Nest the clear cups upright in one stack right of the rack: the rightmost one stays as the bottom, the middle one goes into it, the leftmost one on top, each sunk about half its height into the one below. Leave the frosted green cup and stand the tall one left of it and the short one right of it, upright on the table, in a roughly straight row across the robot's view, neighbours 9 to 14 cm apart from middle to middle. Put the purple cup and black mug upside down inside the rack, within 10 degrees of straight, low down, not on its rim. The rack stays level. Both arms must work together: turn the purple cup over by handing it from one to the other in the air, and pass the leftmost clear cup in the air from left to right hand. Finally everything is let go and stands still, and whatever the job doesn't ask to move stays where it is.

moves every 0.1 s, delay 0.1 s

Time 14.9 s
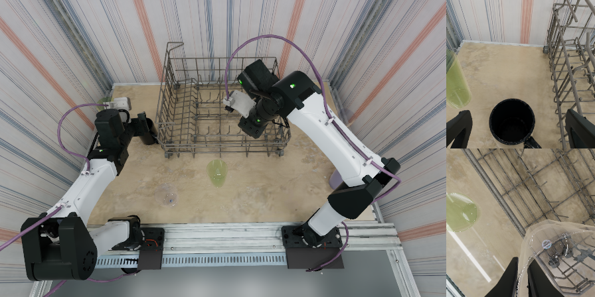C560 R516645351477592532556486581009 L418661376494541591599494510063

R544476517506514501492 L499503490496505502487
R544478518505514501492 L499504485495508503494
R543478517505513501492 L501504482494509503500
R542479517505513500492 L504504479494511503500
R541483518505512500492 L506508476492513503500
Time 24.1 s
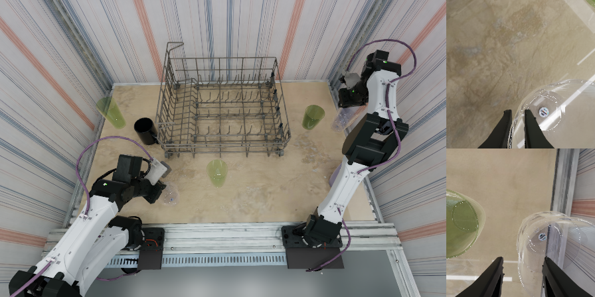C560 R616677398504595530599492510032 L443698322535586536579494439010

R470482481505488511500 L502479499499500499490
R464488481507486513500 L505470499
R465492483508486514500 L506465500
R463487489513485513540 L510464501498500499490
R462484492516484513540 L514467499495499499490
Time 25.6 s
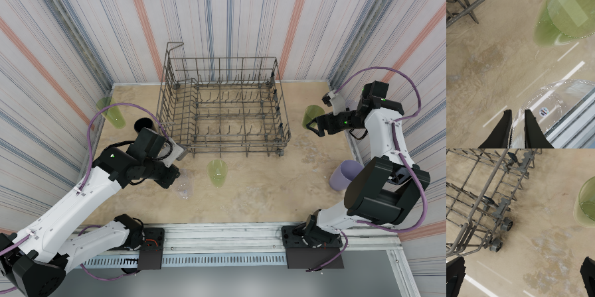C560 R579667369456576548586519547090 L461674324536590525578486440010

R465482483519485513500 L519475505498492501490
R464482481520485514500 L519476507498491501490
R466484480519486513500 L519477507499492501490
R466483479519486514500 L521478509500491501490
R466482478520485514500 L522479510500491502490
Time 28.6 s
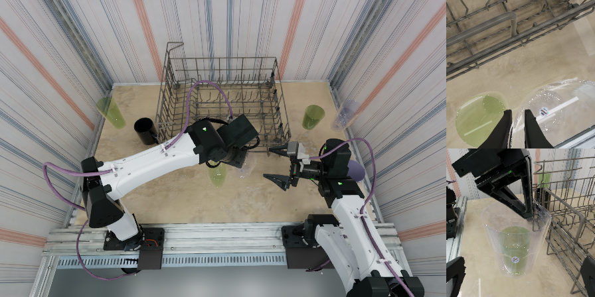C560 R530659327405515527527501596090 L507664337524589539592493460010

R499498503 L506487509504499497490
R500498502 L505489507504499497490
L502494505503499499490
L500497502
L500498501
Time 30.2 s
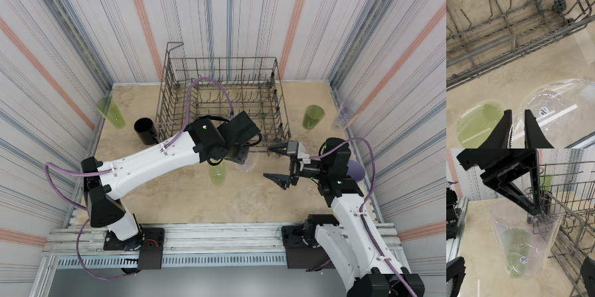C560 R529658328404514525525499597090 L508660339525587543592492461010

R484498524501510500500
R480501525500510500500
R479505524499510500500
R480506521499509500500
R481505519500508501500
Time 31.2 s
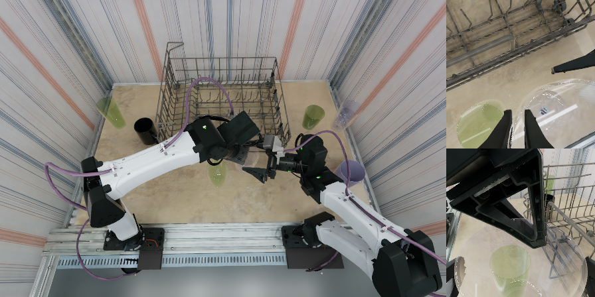C560 R513659333404515525525499597090 L508660339525587543592492461010

R495503510500506501500
R496503508499505501500
R495506506499504500500
R497506506499504500500
R499506505498503500500
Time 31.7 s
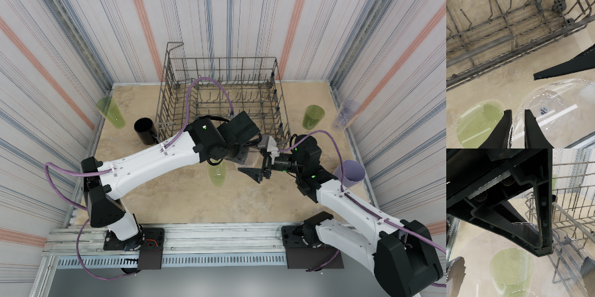C560 R510660333404515524524500597090 L508660339525587543592492461010

R501506504498503499500
R501505504498503499500
R501505504498503500500
R501505504498503500500
R501505504498503500500
R501505504498503500500
R501505504498503500500
R501504504499503500500
R501503503
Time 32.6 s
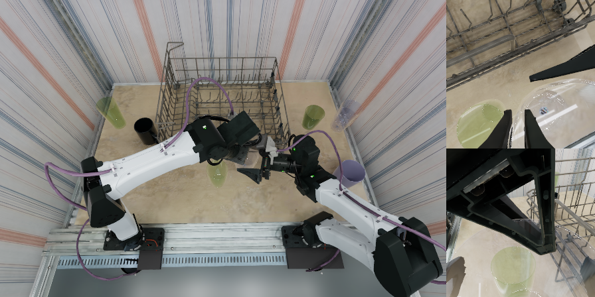C560 R510662333404517524524502597091 L508660339525587543592492461010

R501500503501502500460
R500499502501501500460
R500498501501501500460
R500498501501501500460
R500499501501501500460
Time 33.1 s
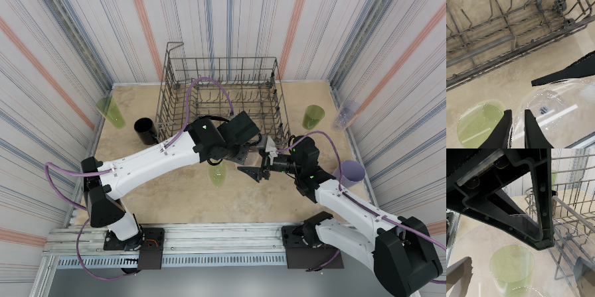C560 R510662334404517525525502597079 L508660339525587543592492462010

hold
hold
R501499501
R501499501
R501499501
R501499501
R501499501
R501499501
hold
R501499501
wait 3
L500500500499500499522
L500500500499500499522
L500500500499500499517
R498498496500497501490
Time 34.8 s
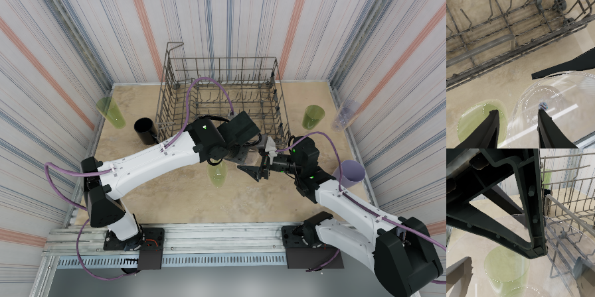C560 R511663335406517529529501596079 L508660339525587543592493461031

R498498495500496501490
R498498495500496501490
R498498495500496501490 L500495500
R498498495500496501490 L500490500
R498498496500497500490 L499477500
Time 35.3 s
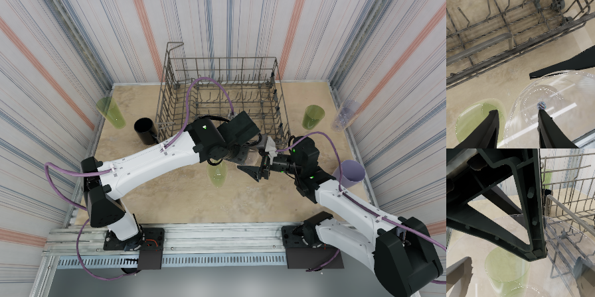C560 R510663334405517527527501596079 L509659339527586543592491461031

R499498498 L497468499
R503496502500502500490 L487469501498499504500
R507493506500505500490 L475478503496498507500
R515487512500511500490 L460493507494497511500
R523484519499516499490 L450503511493497512500
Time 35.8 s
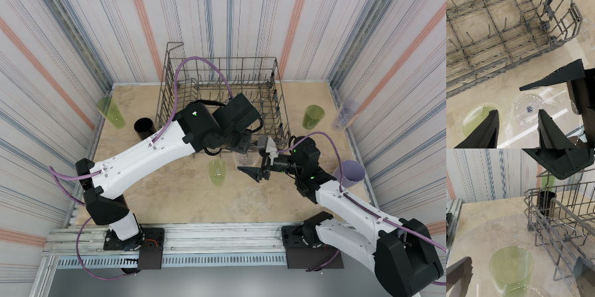C560 R511661333405516526527500596079 L509645340530584545592487462031

R523486521498517499490 L456507508493499512500
R526486524497520499490 L455503506494500510509
R530486525496522499490 L454499504495500508509
R529487524496522499490 L456496504496500506505
R532486524496523499490 L453493503497500505500
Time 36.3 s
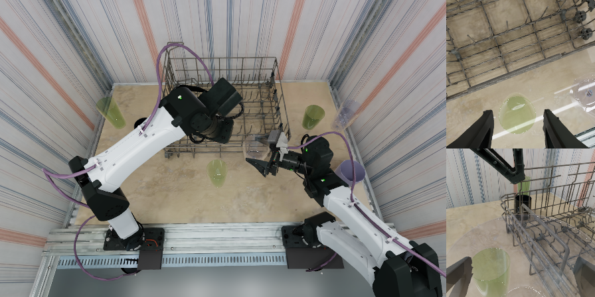C560 R520655339412514545545497589079 L492647348518590540595494470039

R534488524495524499490 L451493502497500505500
R533491522495523499490 L454496500496500505500
R535491522495523500490 L453499501496499506500
R537492523495524500490 L452500501496499506500
R535492522495523500490 L456501499496499505500
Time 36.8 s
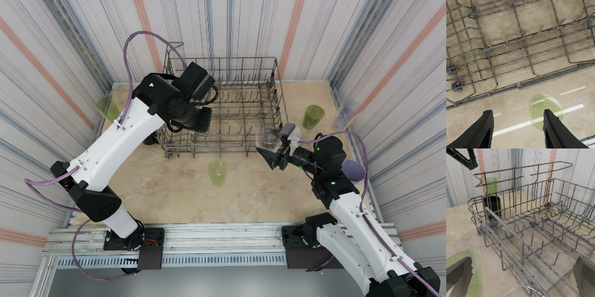C560 R531652345424516563564498577079 L477643353514591540597495477039

R537492522495523500490 L455499500498498504500
R539492523496524500490 L455498500498498504500
R538493521496523500490 L459499499499498504500
R539493521497523500490 L457499501499497503500
R542492522497524501490 L456501501499497503500
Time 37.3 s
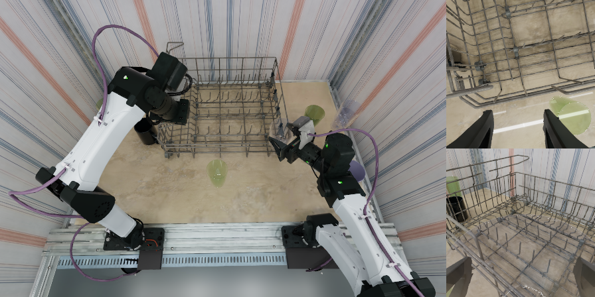C560 R542651352440519578579500561079 L462642358509591541599497485039

R540492521498523501490 L460500501500497503500
R542493523498523501490 L460501501501497503500
R544495525497524501490 L460502503502497502500
R543494524498523501490 L463502504502497502500
R545494525498523501490 L464503507504497502500
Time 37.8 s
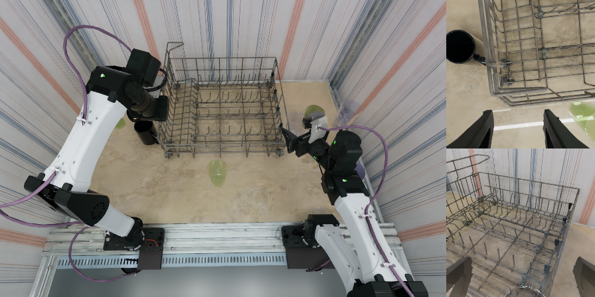C560 R554651358458521588590500543079 L446643361503591541600499495039

R547492525500524501490 L465505509504497502500
R546489525501523501490 L467506509504497501500
R547485525504523500490 L467508511505497501500
R549484526505523500490 L469511513505497501500
R548483525505523500490 L472511512505498501500
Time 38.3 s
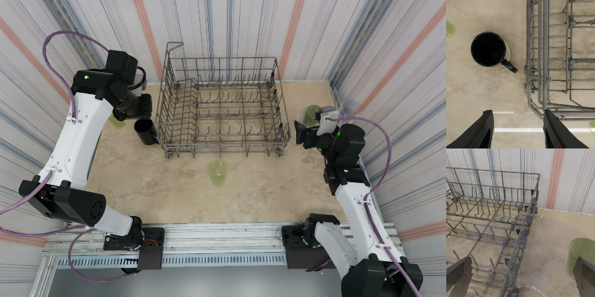C560 R568654365478527594598502522079 L432647366497590543600500505039

R550483524506523500490 L473514515505498501500
R551482524507523500490 L475518517505498501500
R550482522507522500490 L477518516505499501500
R551483522508522499490 L478522517505499501500
R553482522509522499490 L478525519504499501500
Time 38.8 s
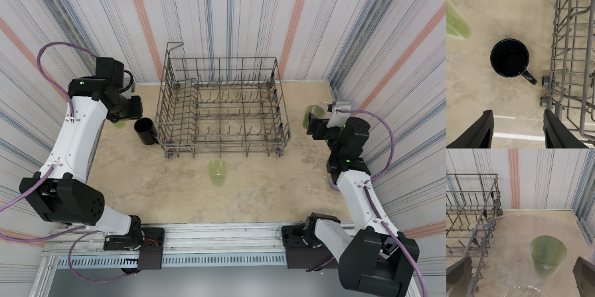C560 R583656373499527596600501501079 L421655371494589545599500513039

R552482520509521499490 L480526519503499501500
R554483519509521499490 L480530520503499501500
R554482517509521499490 L481535520502499501500
R552483516509521499490 L482536517
R548484513509519499490 L484532516502500501500
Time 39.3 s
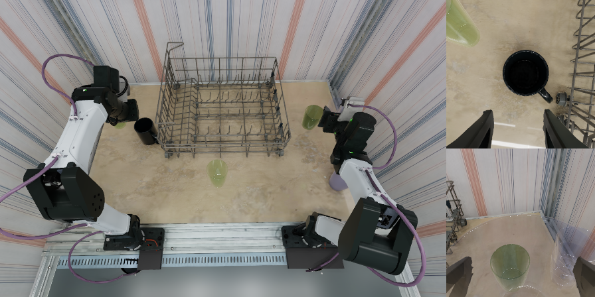C560 R600658380520525595598500479079 L413666377491588546598500519039

R542484511509517499490 L486527513
R538484509509516499490 L488524511502500501500
R534484507508514499490 L490521509
R531484506508513499490 L492519507
R528484505507512499490 L493518505
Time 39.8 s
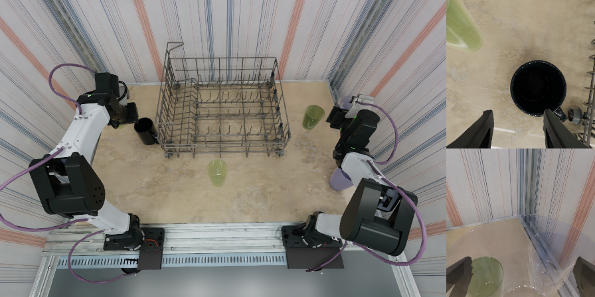C560 R609659382530522593595500469079 L409673381490587548598500521039

R526485505507511499490 L493517503
R524486504506510499490 L493517502499501500500
R525487504506510499490 L493518501
R524488504506510499490 L494518500
R522488503505510499490 L495517499
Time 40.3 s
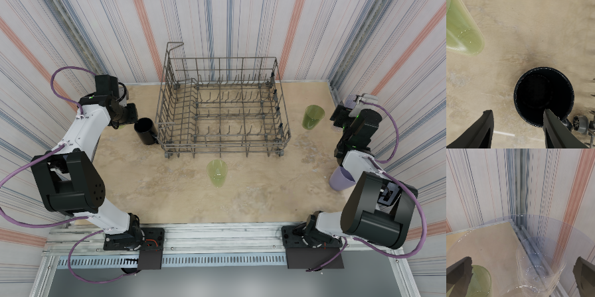C560 R613659383535520592593500464079 L407675383489586549598500522039

R519488502505509500490 L496514499
R517486502505508500490 L497512499
R516487502505507500490 L497511498
R516487502505507500490 L497511497
R515488502504507500490 L497511497
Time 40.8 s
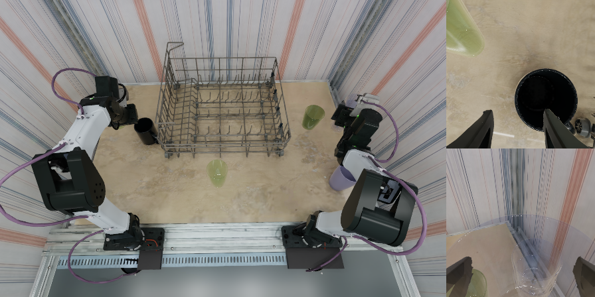C560 R615658384538518591592500462079 L407677383489586549598499522039

R512490501504506500490 L498510497
R508494500503504500490 L499506499
R504498500 L500502500
R502501500
hold
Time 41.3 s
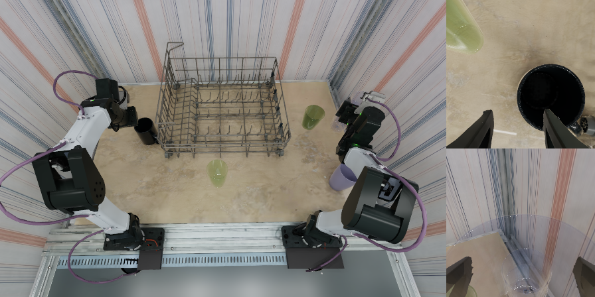C560 R619656384543515589590501457079 L406679382490587548598500520039

hold
hold
R501501505
R504502510
R510502521
R515503528
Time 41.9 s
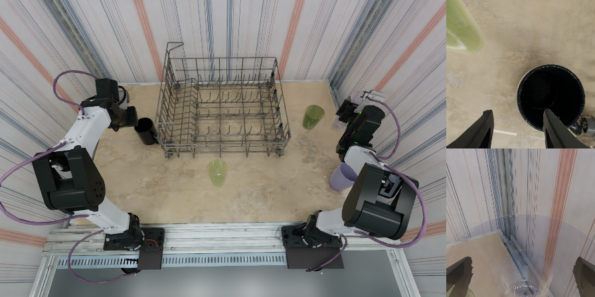C560 R620656386543515589590502456079 L406679382490587548598500520039

R518502534500499499490 L499504502
R518503536 L499509504
R514504531 L498519510
R510506525 L497528514
R504509514500498498490 L497531515
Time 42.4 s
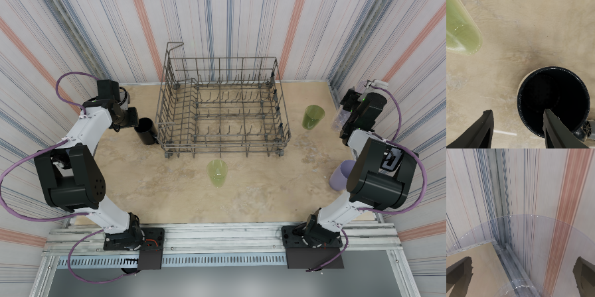C560 R628658400545515588589502455079 L406683384490588547598500520039

R500511508500497498490 L497528514
R498513503500497498490 L497522512503499501500
R497516502500497499490 L498518511504499501500
R496523501499497499490 L498513509503499501500
R495530500498497499490 L499509507
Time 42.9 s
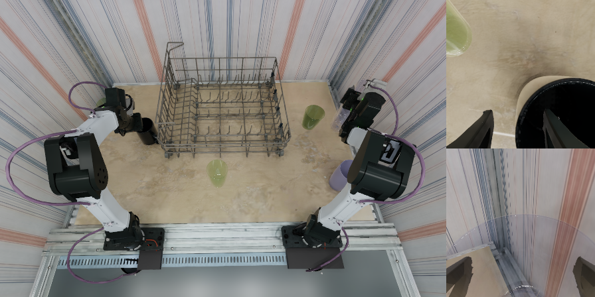C560 R630660403545513588589502454079 L405695387490588546598500521039

R495537498497497500490 L499504506
R494540497496497500490 L499501504
R494535497497497500490 L499501502
R494537496495497501490
R493536495493497502490
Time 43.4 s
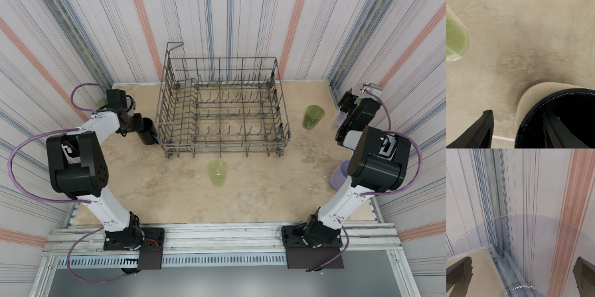C560 R630665404545506589589502454079 L405696388490587548598500521039

R493536495491497502490
R492536495490497503490
R492536495489497503490
R492536495489497503490 L500501500500500500461
R492536495489497503490 L501500500500500500461
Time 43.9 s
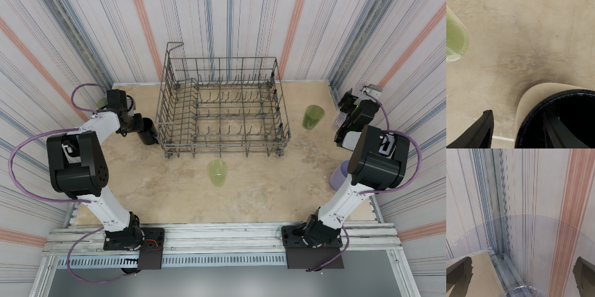C560 R630665404546504589589502454079 L405697388490587548598500520017

R493535496489497503490 L500500500500500500483
R494534497489498504490 L500500500500500500488
R495534497489498504490 L500500500500500500488
R497532498489499505490 L500500500500500500488
R498531498489499505490 L500497500
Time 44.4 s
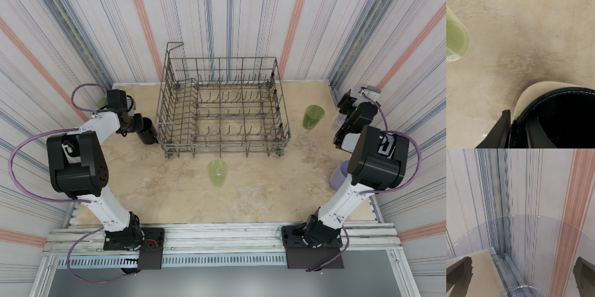C560 R629665403544503590590500456079 L405697388490587548598500520013

R498531498489500505490 L500495500
R498531498489500505514 L500484499
R498531498490500505512 L500474498
R498531498490500505511 L498463493501500498490
R500501502 L496451489502500496490
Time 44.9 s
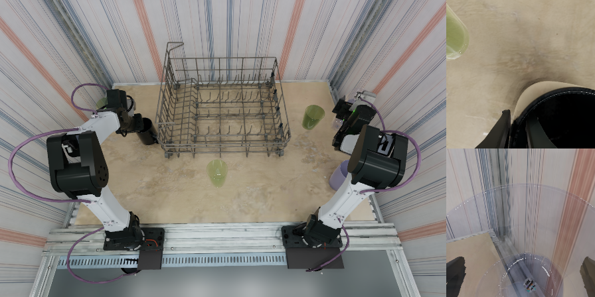C560 R628681401543521588590499456090 L405697387490589545598500521013

R499470501508500498500 L494442482504500492490
R497465497509500497500 L494434478507501490490
R491462485509500497500 L498429476511502488490
R486458473509500497500 L502430475512503487490
R482451467511499498500 L508435472512504485490
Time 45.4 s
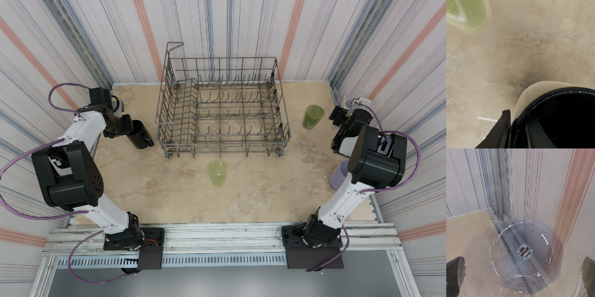C560 R626683396542526587590499456090 L400685376496590543596491526013

R480445467513498498500 L512442469511505484490
R475445473515494502500 L517447467511506484490
R471450477514490507500 L521450464511506484490
R467455482514486511500 L526453462511506483490
R462459484514483515500 L530455462511506483490
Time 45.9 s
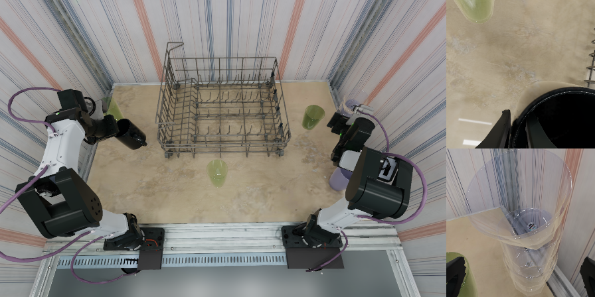C560 R616673384534524591593508463090 L400671364509586550593474526013

R459463483513482517500 L535457463512507482490
R458466482512481519500 L539459464513507481490
R457466481511481519500 L543462467514507480490
R457466480511481519500 L547463469514507479490
R469470486510486513500 L539469480512506483490
